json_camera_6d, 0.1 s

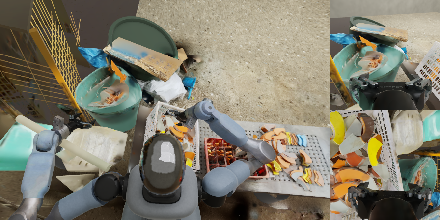R 31 61 1196, -55 19 81, -72 -59 -35, 103. L -455 39 1164, 32 -34 88, 92 35 -20, 103. Camera 1447, 2 -53 -85
{"right": {"position": [0.031, 0.061, 1.196], "rotation": [-0.413, 0.781, -0.468, -0.722, -0.594, -0.354], "gripper": 0.103}, "left": {"position": [-0.455, 0.039, 1.164], "rotation": [0.236, -0.873, -0.426, 0.916, 0.347, -0.202], "gripper": 0.103}}

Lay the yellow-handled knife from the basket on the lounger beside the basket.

{"right": {"position": [0.022, 0.097, 1.189], "rotation": [-0.267, 0.875, -0.404, -0.828, -0.422, -0.368], "gripper": 0.103}, "left": {"position": [-0.455, 0.039, 1.164], "rotation": [0.236, -0.873, -0.426, 0.916, 0.347, -0.202], "gripper": 0.103}}
